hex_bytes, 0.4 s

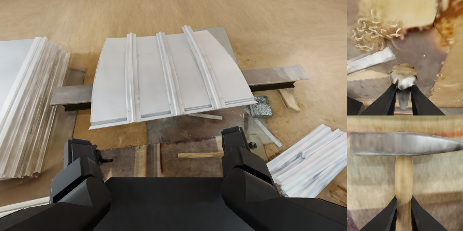R 281 767 222, 15 99 -6, 4 -7 -100, 18. L -348 751 181, 19 98 2, -13 1 99, 21. Base. Camera 808, 0 86 50, 100 -1 0

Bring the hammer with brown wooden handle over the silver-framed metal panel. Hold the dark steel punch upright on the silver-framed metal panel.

8456BC5109C396757AFFF5DC91760E6568AAB04FFF800800800
